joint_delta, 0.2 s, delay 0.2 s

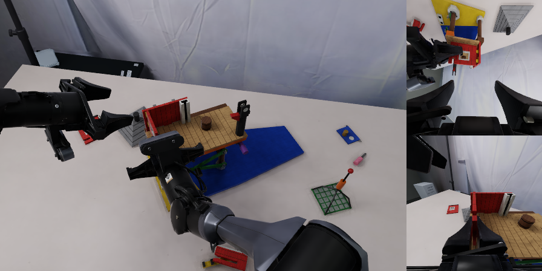R joints 56 119 -67 39 -37 -26, 382 115 168, 82 52 -24, 53 -85 0, 6. L joints 8 84 -59 -66 49 -93, 380 192 270, 62 -60 -50, 70 72 -1, 87. Camera -16 -55 734, 60 10 -79, 16 -99 0

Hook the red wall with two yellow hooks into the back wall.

R494512471509520486494 L500500500500500500501
